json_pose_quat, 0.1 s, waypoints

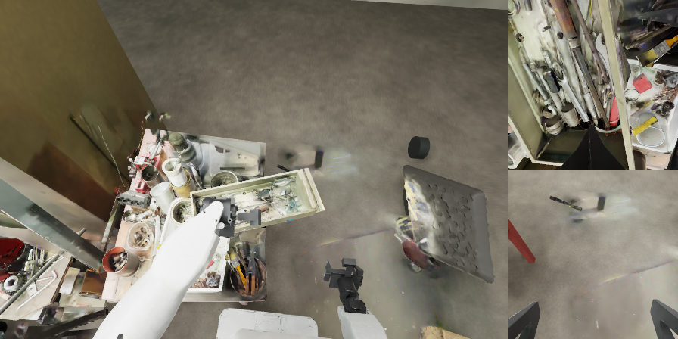R 368 -247 21, 81 -2 -59, 0 -100 4, 89. L 399 182 334, 25 8 -97, -96 -9 -25, 0. Base. Head 6 59. Camera 155 64 1059, 51 5 -86, 10 -100 -1
{"right": {"position": [0.368, -0.247, 0.021], "rotation": [0.016, 0.891, 0.009, 0.454], "gripper": 0.089}, "left": {"position": [0.399, 0.182, 0.334], "rotation": [0.112, -0.734, 0.667, -0.066], "gripper": 0.000}, "base": [0.000, 0.000, 0.000], "head": [0.098, 1.026]}

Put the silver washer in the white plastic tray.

{"right": {"position": [0.367, -0.247, 0.020], "rotation": [0.014, 0.891, 0.009, 0.453]}, "left": {"position": [0.437, 0.168, 0.335], "rotation": [0.110, -0.741, 0.660, -0.059]}, "base": [0.000, 0.000, -0.001], "head": [0.098, 1.030]}
